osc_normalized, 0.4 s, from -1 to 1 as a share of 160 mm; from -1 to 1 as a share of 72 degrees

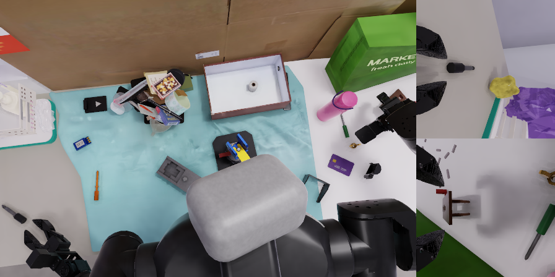R 333 -623 86, 26 -46 -85, 87 49 0, 71. L 77 670 27, 58 74 -34, 78 -63 -3, 36. Camera 139 44 1116, 16 -2 -99, -12 -99 0

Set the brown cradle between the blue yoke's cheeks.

[0.019, -0.048, -0.110, 0.001, 0.000, 0.008, 0.32, 0.000, 0.000, 0.000, 0.000, 0.000, 0.000, 0.19]
